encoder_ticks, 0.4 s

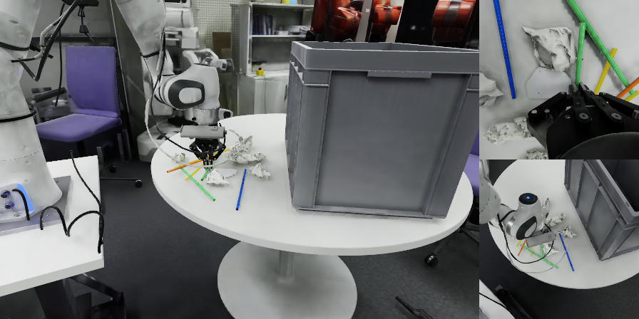R joints 5 27 1 -133 -3 160 -50, 508 56 24, 0 0 -100, -86 52 0, 5. Camera 223 -810 458, 39 83 -41, 91 -42 0
2107,2353,2056,535,2011,3872,1482,5

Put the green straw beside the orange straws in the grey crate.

2090,2338,2055,512,2011,3881,1465,0
